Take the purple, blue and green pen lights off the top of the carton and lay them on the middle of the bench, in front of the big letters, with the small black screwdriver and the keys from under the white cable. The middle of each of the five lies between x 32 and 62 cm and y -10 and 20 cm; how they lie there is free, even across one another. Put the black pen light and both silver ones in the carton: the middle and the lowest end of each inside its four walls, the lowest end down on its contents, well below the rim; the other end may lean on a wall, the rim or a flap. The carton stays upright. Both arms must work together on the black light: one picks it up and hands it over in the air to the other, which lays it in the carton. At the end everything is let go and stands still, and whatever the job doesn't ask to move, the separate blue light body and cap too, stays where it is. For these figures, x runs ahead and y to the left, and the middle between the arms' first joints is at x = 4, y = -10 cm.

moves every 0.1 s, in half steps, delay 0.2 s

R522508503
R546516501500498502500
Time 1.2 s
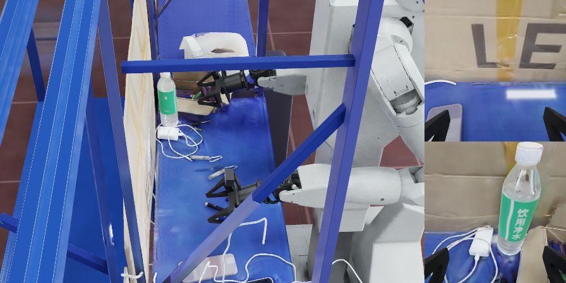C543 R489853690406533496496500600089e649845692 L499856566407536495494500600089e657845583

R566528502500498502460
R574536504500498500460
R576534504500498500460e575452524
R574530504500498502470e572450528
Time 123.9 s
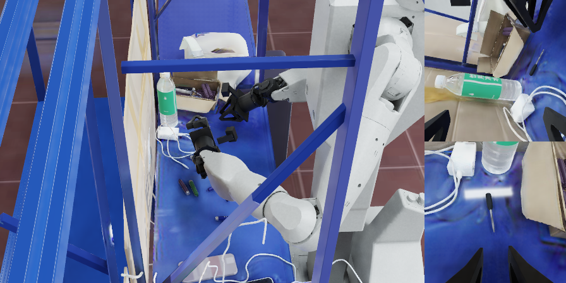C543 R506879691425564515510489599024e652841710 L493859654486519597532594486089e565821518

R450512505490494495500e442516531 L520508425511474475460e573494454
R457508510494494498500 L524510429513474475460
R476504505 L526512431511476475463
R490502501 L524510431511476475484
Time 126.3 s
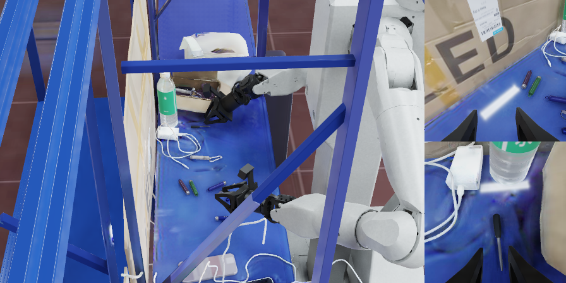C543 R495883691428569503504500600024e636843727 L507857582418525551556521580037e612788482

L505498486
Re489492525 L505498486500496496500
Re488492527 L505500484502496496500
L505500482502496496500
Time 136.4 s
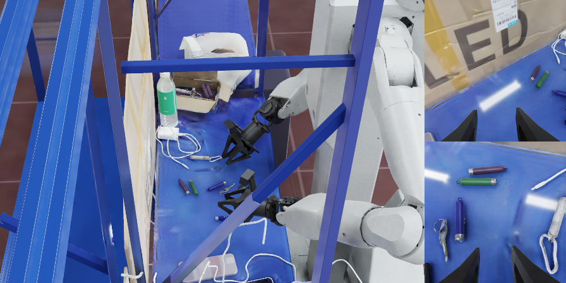C543 R511881640430562465462509592030e626843735 L509856574415529545550514586037e613782480

R480506527492518498500
R485504519494514498500
R485504521496514498500
R489506519494512498500
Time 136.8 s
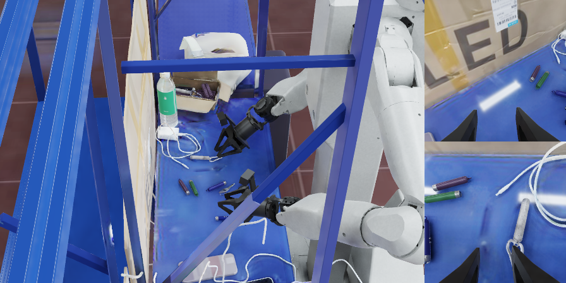C543 R505881648426561473477515596030e630844731 L509856574415529545550514586037e613782480

R489504517496510500500
R491504514498508500500e511504481
R496502506498506498500e509504482
R498502504498506498500
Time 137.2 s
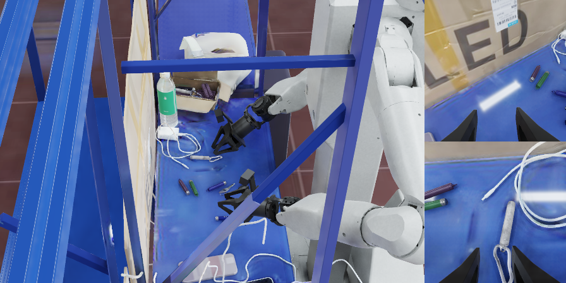C543 R502882652424561477485518597030e631844728 L509856574415529545550514586037e613782480

R494502508498506500500
R493502510496506500500
R491504514496508498500
R496504508
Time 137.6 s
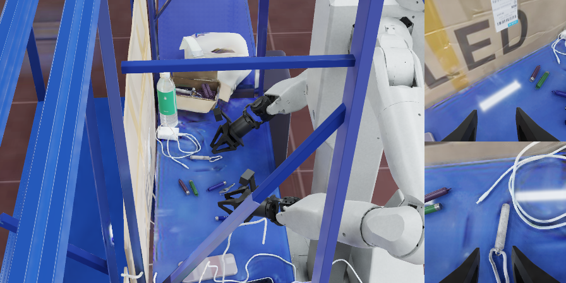C543 R501882654424561479488519597030e632845726 L509856574415529545550514586037e613782480

hold
hold
hold
hold
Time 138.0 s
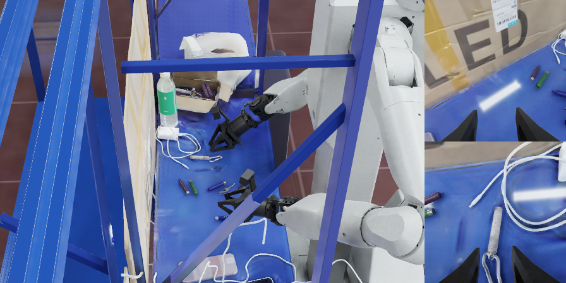C543 R500882655423561480491521597030e632845725 L509856574415529545550514586037e613782480

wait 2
R488514495500500502500
R476524493
R478520497
R474506493500502504500
R476506493
R479512491
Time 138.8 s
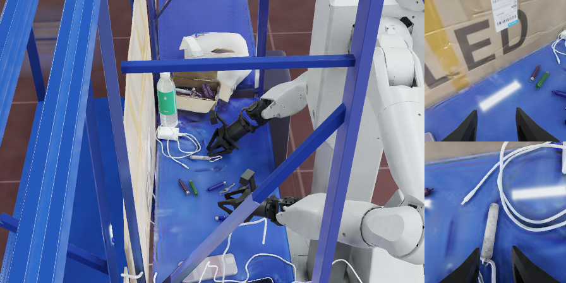C543 R497887655423562481493520598030e630846723 L509856574415529545550514586037e613782480

R482510495
R482504495
R484504495
R484504493
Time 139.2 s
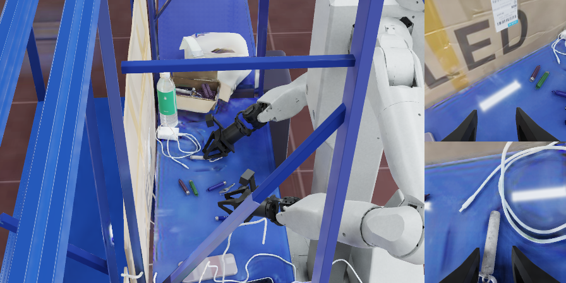C543 R494889654423561482493520598030e628848721 L509856574415529545550514586037e613782480

R484504495
R486502495
R492502498
R496502498
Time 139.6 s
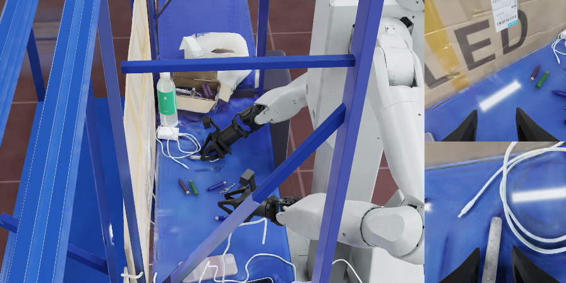C543 R492890654422560482493521598030e626848720 L509856574415529545550514586037e613782480

R498502500502500500470
R498502500502500500470
R498500498500500502484
R498498496500498500490
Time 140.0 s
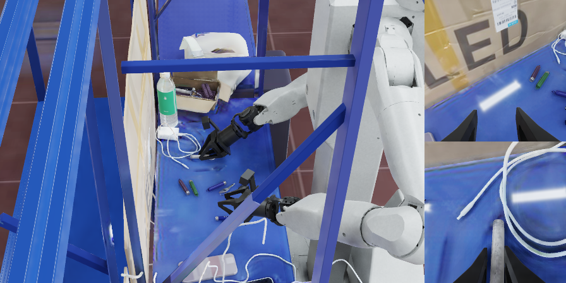C543 R491891654422560482493520598014e625849720 L509856574415529545550514586037e613782480

R500500498500498500490
R498498500500500500490
hold
hold
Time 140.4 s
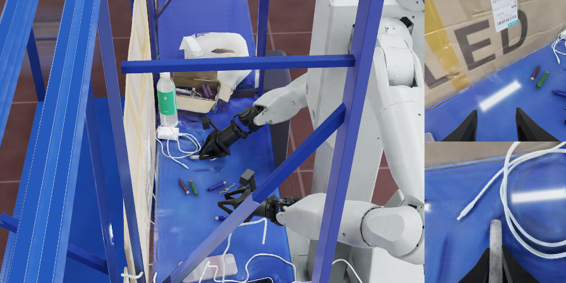C543 R491891653422560482493520598011e625849720 L509856574415529545550514586037e613782480

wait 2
R506476504
R514452507
R515434523502502504490
R514438543506508504490
R506460562510512503490
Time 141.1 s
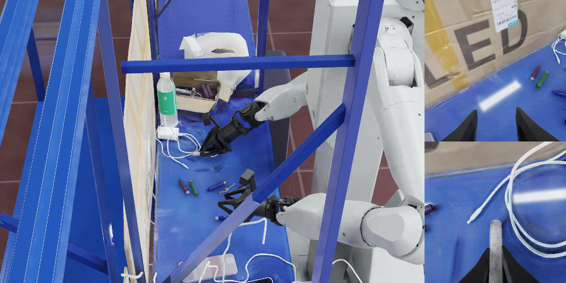C543 R492886652422560481493521598011e626848720 L509856574415529545550514586037e613782480

R502472564512512501490
R498480566512512501490
R496480568512514501490
R496480570512514501490e521498489
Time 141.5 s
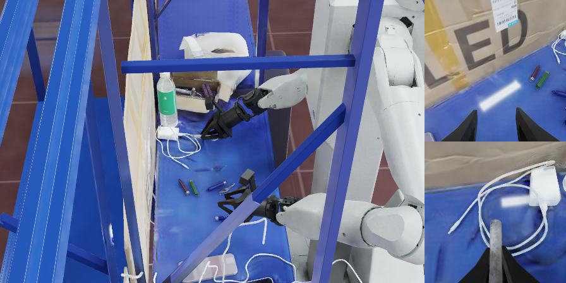C543 R492877663420559491500515599011e630847723 L509856574415529545550514586037e613782480

R496478568512514501490e523500481
R496482566510514501490
R497484558508512498490
R492486564510512497490e505504480
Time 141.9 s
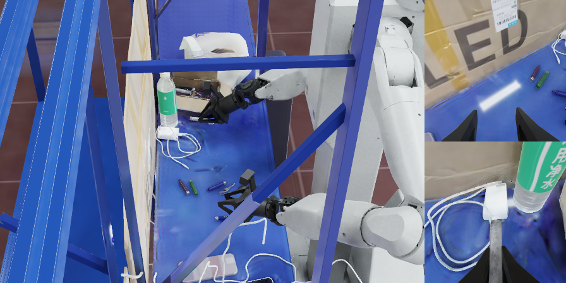C543 R490872681419558507512505599011e632846722 L509856574415529545550514586037e613782480

R486486571510514497490e502508474
R484490563506514494490
R485494559504510492490
R476494563504510492490
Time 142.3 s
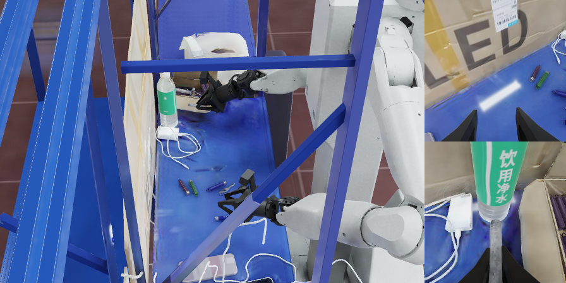C543 R488869693421559517520498598011e633847720 L509856574415529545550514586037e613782480

R470494570505510490490e469512488
R482496539502506494490e479508487
R484498527500504496490
R484502527500504494490
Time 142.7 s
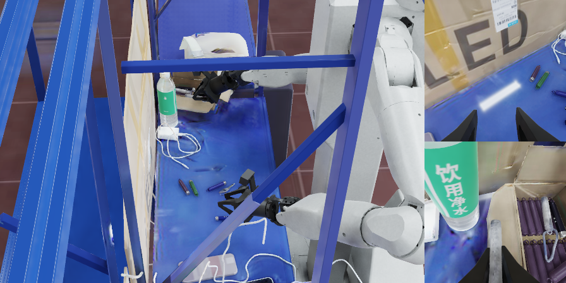C543 R484869707427564526527492596011e628848719 L509856574415529545550514586037e613782480

R484502537502504492490
R484494529
R487496519500504498490
R491502520500504496490
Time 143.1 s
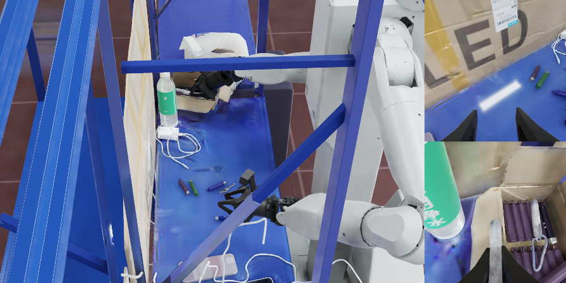C543 R482869713431567528529491595011e625849718 L509856574415529545550514586037e613782480

R491504520500502494490
R491500520
R491498518502502498490
R493500514
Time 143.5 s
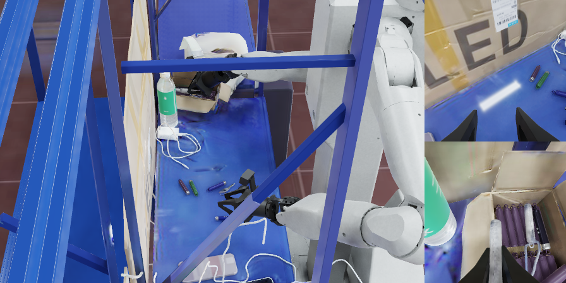C543 R480870716433569529530490595011e622850718 L509856574415529545550514586037e613782480

R493500516500502496490
R493500516
R493498512
R498498504
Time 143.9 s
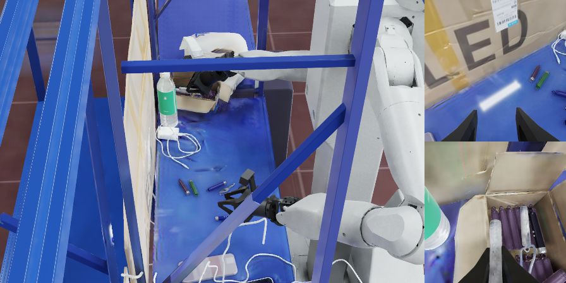C543 R479870718435570529530489595011e620850718 L509856574415529545550514586037e613782480

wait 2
R498502506500502500490
R495504510
R493506514500502498490
R491504516
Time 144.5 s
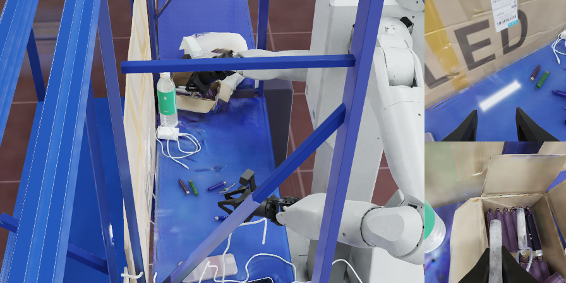C543 R478871720436570530531488594011e619850718 L509856574415529545550514586037e613782480

R491504514502502498490
R495504510
R496506508e491496516
R493506510500500498490e489496519
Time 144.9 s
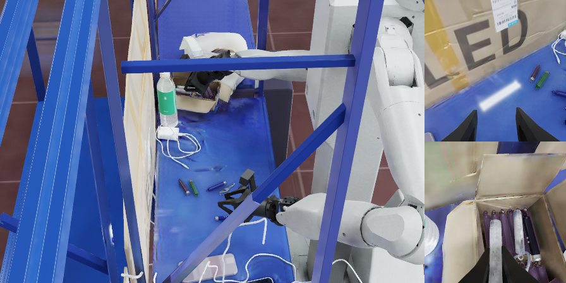C543 R477872722437571531532488594011e618850718 L509856574415529545550514586037e613782480

R493506518500502496490
R491506514
R491508510
R493506510500500498490
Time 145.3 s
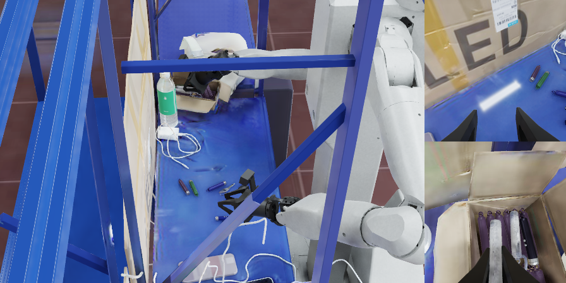C543 R476874724438572531533487594011e616850720 L509856574415529545550514586037e613782480

R496508508
R494508508500500498490e489496517
R494512508500500496490e489494519
R493510512
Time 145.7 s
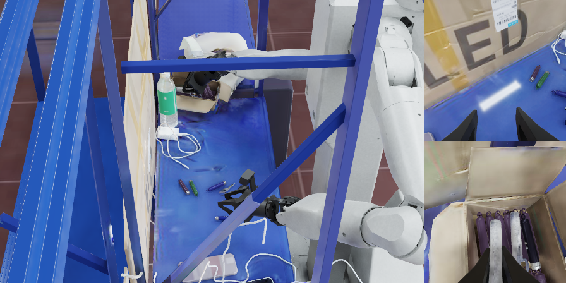C543 R475876725440574531533488594011e615850721 L509856574415529545550514586037e613782480

R492510506500500498490
R496506502
R496506504498500498490
R494510504
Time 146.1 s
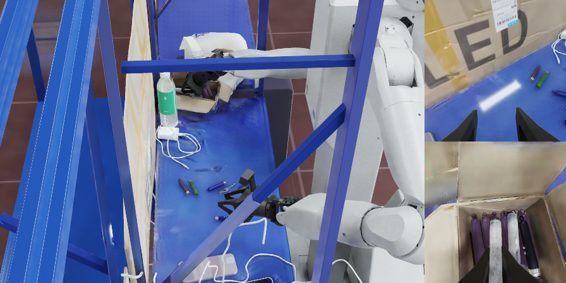C543 R474878727441575531533487593011e613849723 L509856574415529545550514586037e613782480

R494512504498500496490e489494517
R496510506e489494521
R494500506
R496498502
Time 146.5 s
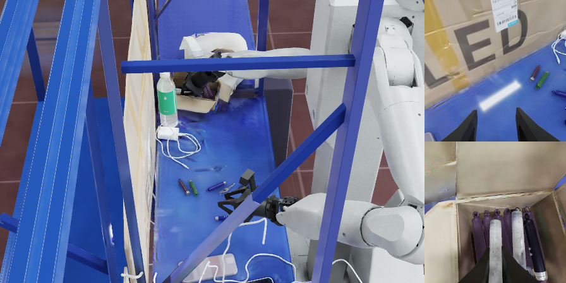C543 R474881726443577529533488594011e612849724 L509856574415529545550514586037e613782480

R498498496
R500498492
R499498490
R499498490e498498508
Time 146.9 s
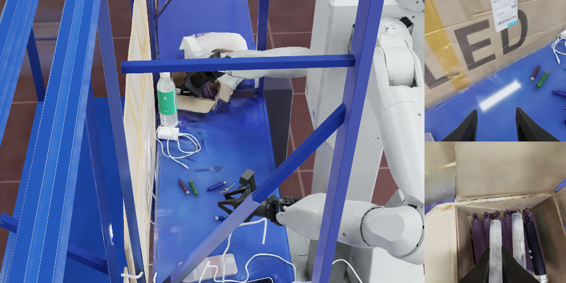C543 R474881726443577530533488594011e611849725 L509856574415529545550514586037e613782480

R499498490e498498508
R499498486
R499500482
R499500480
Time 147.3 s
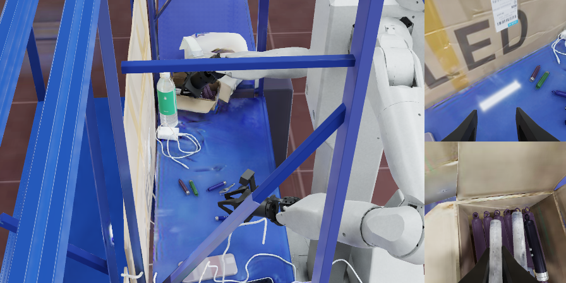C543 R474881726444576532534486593011e611849725 L509856574415529545550514586037e613782480

R499500484
R499500484
R499500486
R499500486
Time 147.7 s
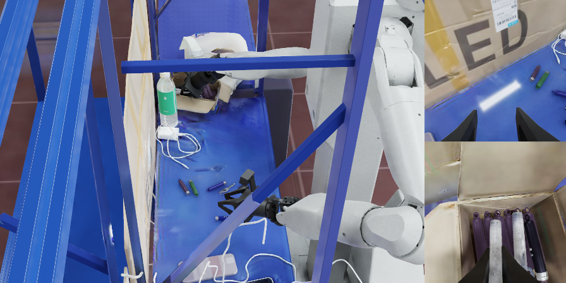C543 R474881726444576533534485593011e611849725 L509856574415529545550514586037e613782480

R499500484
R499500486
R499500488
R500502492
R500502494
R500502496
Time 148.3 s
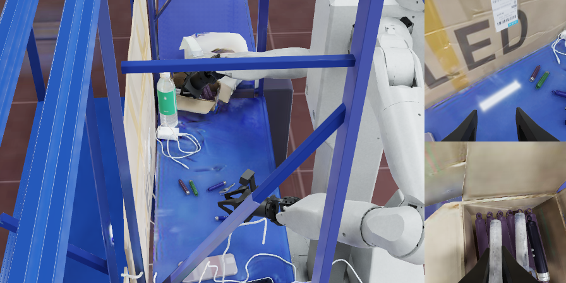C543 R473880724443576532533486593011e610849725 L509856574415529545550514586037e613782480

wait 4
R502502504
R502502508
R499506512
R499508516
R499508518
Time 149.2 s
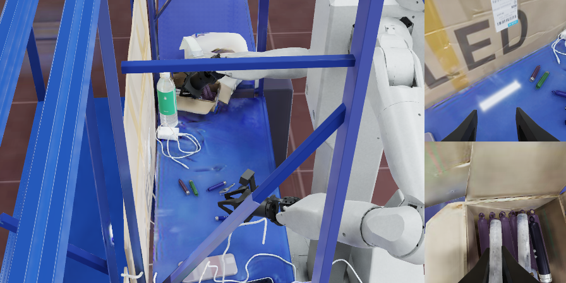C543 R473880724443576531533487594011e610849725 L509856574415529545550514586037e613782480

R501508518
R503508516
R503508516504502498514
R503508516504502498509
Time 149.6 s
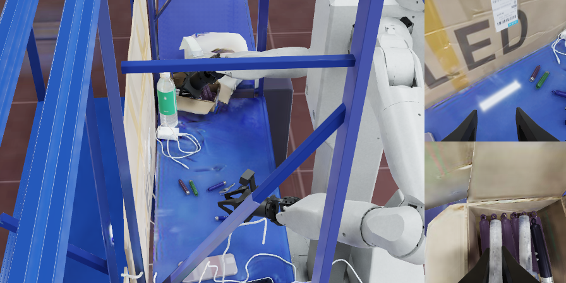C543 R473880723442576529532489594011e610849726 L509856574415529545550514586037e613782480

R503508516504502498507
R503508514
R503508514
R503508514
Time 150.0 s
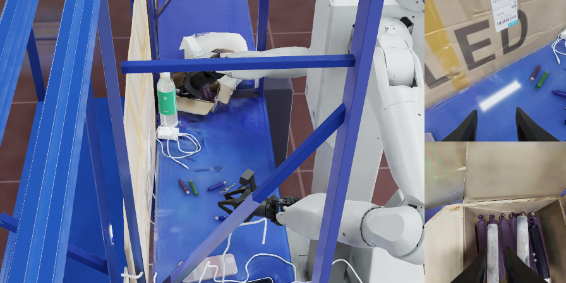C543 R472880724442576529532488594019e610848726 L509856574415529545550514586037e613782480

R503508514
R503508514
R503508514
R503508514
R503508514
R503508514
R503508514
R503508514
R506490508
R508472504
R514452495504500508500
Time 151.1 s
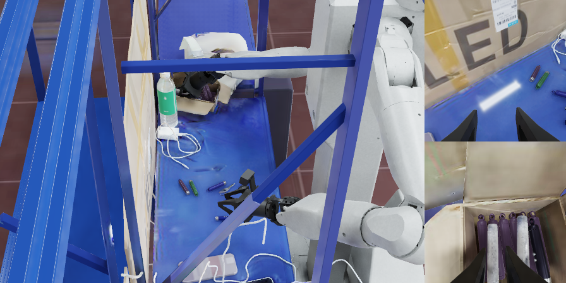C543 R473880724442576530532488594019e611848726 L509856574415529545550514586037e613782480

R518434493509500521500
R529450486511500519500
R534472472511498515500
R532486466509500513500
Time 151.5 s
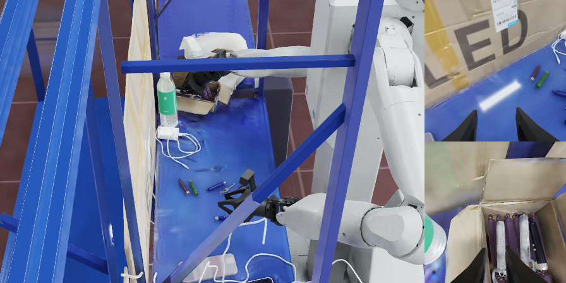C543 R475872719436571529531490594019e615848725 L509856574415529545550514586037e613782480

R532492464507500510500e542504466
R530492464508500508500e543506456
R533496454504500508500
R529500454504498508500
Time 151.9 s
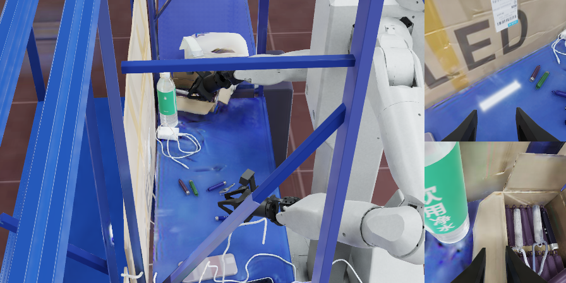C543 R481869709429564529529489595019e622848723 L509856574415529545550514586037e613782480

R524502459506498506500e534504460
R516510463504498504500e527506449
R513514457500498502500
R507524452500496498500
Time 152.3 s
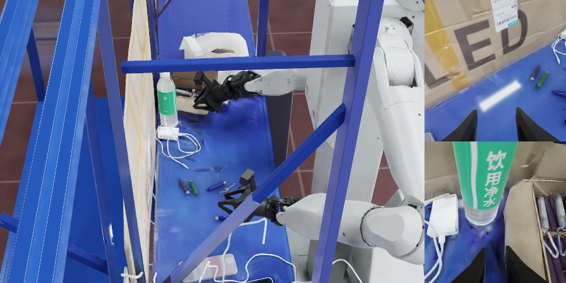C543 R486870696425561526525490596019e629849716 L509856574415529545550514586037e613782480

R500526468504496498500e502506464
R494516494e504506464
R494512494502500498500
R492514492500498496500
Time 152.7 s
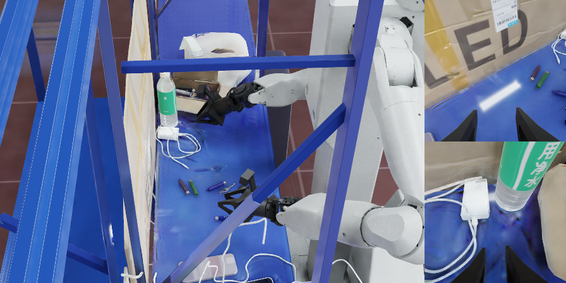C543 R488876684424562520520492598019e631850709 L509856574415529545550514586037e613782480

R490516497502500496500
R492512502504500496500e491504481
R494506506e497504484
R494504508
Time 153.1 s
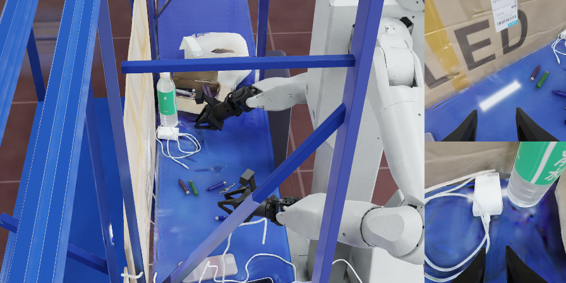C543 R487879679426565517517494598019e630851705 L509856574415529545550514586037e613782480

R493506510504502500500
R493506510
R493506510504500498500
R491506510
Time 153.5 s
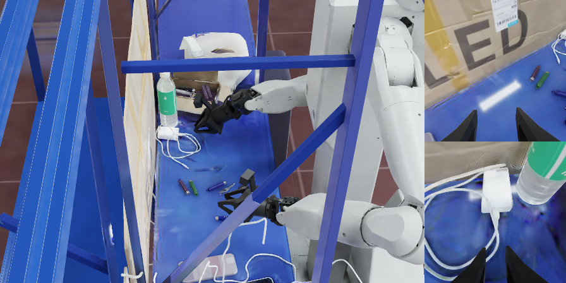C543 R487881677426566516516494599019e629851703 L509856574415529545550514586037e613782480

R491502514
R495500516
R497498518
R497498520
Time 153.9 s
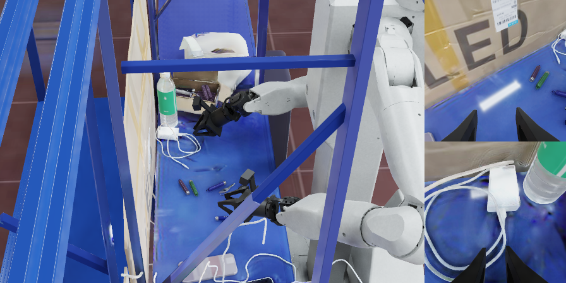C543 R486882675427567514514494599019e628852702 L509856574415529545550514586037e613782480

R497498520
R497498514
R498498508
R498498506
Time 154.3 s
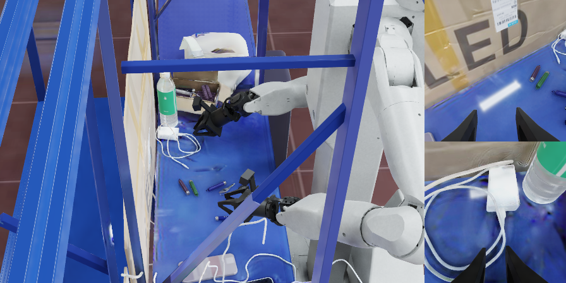C543 R486882676427567515514494599019e628852702 L509856574415529545550514586037e613782480

R498500504
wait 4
R488508507496496500500
R477518513494494500500
R481514515
R483512513
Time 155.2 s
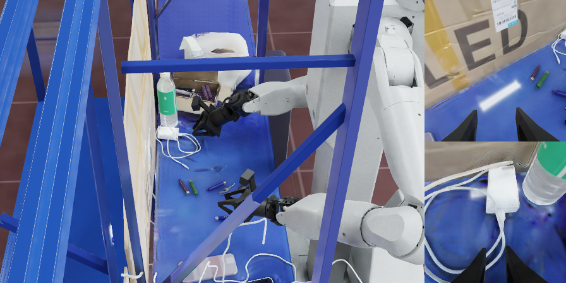C543 R485883676427567513513495599019e627852703 L509856574415529545550514586037e613782480

R484514503498498500500
R484516499e481500521
R488512503e485498525
R488510505
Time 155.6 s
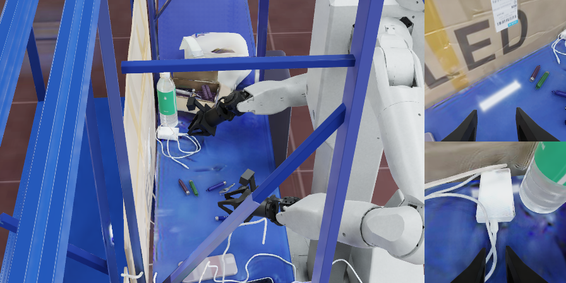C543 R481886679427567513513495599019e624852705 L509856574415529545550514586037e613782480

R488510503
R488510499
R490510499
R494506498
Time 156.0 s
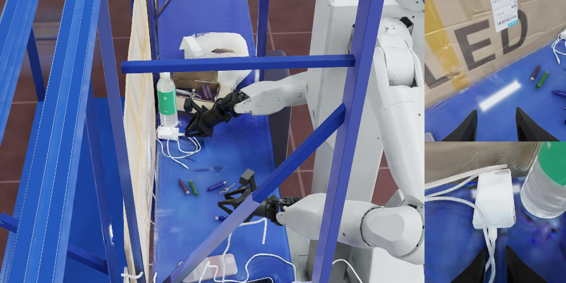C543 R478888680427567513513495599019e621852708 L509856574415529545550514586037e613782480

Re497498512
R500500496498498500481e499498512
R500500500498498500481
R500500500500498500494
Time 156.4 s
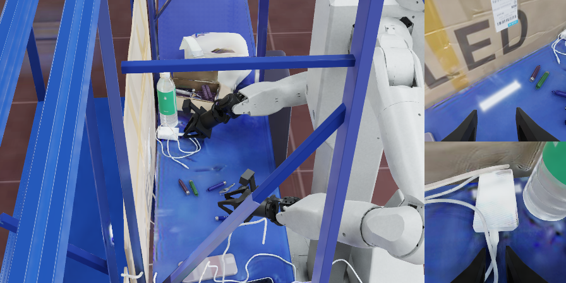C543 R477889680427567512513496599019e620852708 L509856574415529545550514586037e613782480

hold
hold
hold
hold
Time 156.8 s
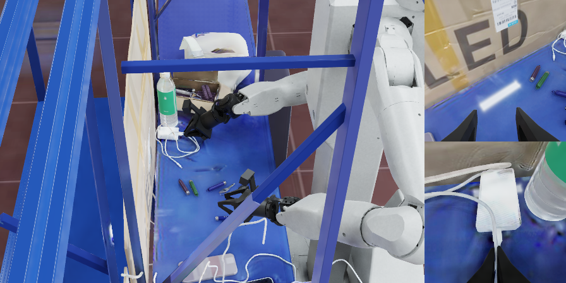C543 R477889680427567511512496599002e620852709 L509856574415529545550514586037e613782480

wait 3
R500498506
R499498512502500500498
R501498510
R501498514504498500498
R499496516e494494528
R499496516504498500498
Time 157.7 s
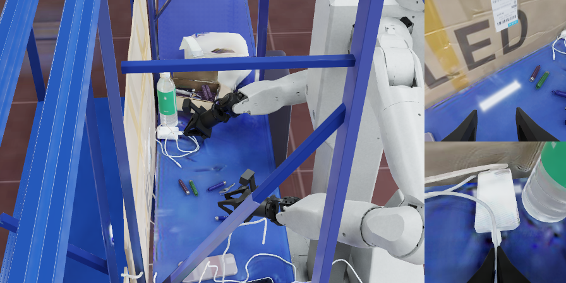C543 R477889681426567511511495599002e619852711 L509856574415529545550514586037e613782480

R499498512
hold
hold
R500498496
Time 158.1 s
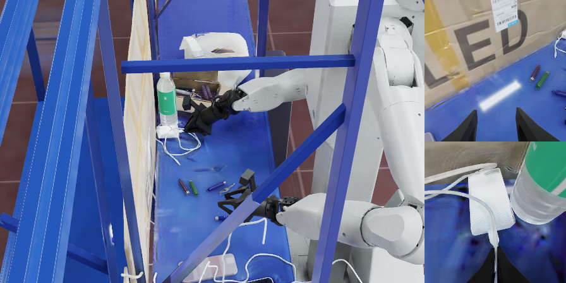C543 R477889684427567512510493599002e619851715 L509856574415529545550514586037e613782480

hold
R500498492
R501500486498502500498
R499500484
R499500482494502500498
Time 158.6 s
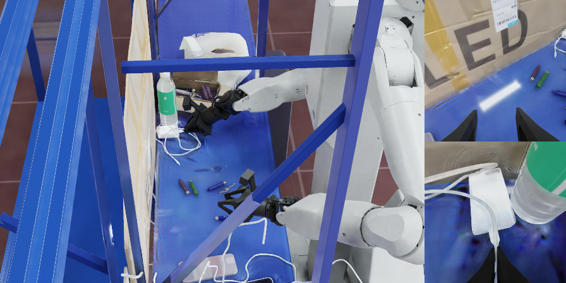C543 R478889684427567513510493599002e619851715 L509856574415529545550514586037e613782480

R499500482
R501502486496502502498
R500500492
R502502496
